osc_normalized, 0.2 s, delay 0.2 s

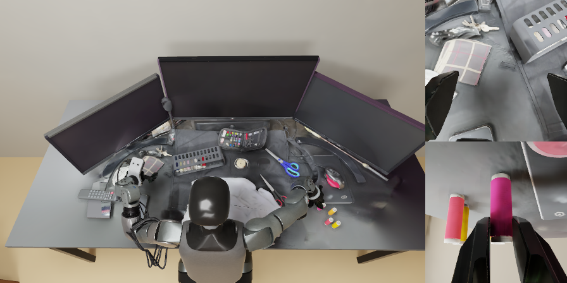R 209 -472 48, -27 -62 -74, 92 -39 -1, 16. L 282 298 172, 73 -25 -63, -30 -95 4, 82. Camera -188 -16 1130, 55 4 -83, 5 -100 -1

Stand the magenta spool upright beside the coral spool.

[0.002, -0.003, 0.002, -0.003, -0.008, 0.001, 1.00, 0.000, 0.000, 0.000, 0.000, 0.000, 0.000, -1.00]
